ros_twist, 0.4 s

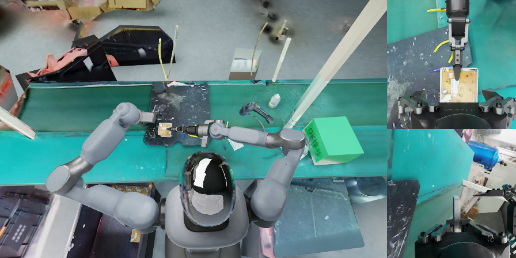R 486 165 203, 24 93 -26, -27 32 91, 12. L 487 198 231, 27 -36 -89, -93 15 -34, 102. Camera -97 29 1230, 49 -1 -87, -5 -100 -2

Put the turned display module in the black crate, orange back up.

right_twist: {linear: {x: 0.000, y: 0.000, z: 0.000}, angular: {x: 0.00, y: 0.00, z: 0.00}}
right_gripper: {position: 0.000}
left_twist: {linear: {x: 0.004, y: -0.025, z: -0.068}, angular: {x: 0.00, y: -0.01, z: 0.00}}
left_gripper: {position: 0.094}
